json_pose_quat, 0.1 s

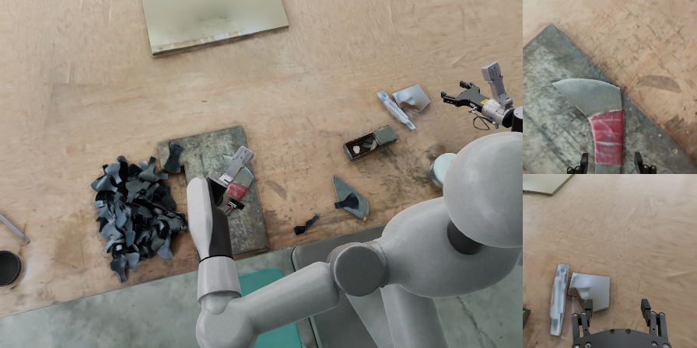R 461 -332 130, 80 22 -56, 26 -96 -1, 69. L 313 451 67, 18 -19 -97, -73 -68 0, 68. Camera -23 440 1379, 28 -8 -96, -26 -97 0
{"right": {"position": [0.461, -0.332, 0.130], "rotation": [0.068, -0.875, -0.115, -0.465], "gripper": 0.069}, "left": {"position": [0.313, 0.451, 0.067], "rotation": [0.052, 0.908, -0.397, 0.119], "gripper": 0.068}}

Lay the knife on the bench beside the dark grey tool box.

{"left": {"position": [0.314, 0.458, 0.057], "rotation": [0.053, 0.910, -0.393, 0.119], "gripper": 0.069}}
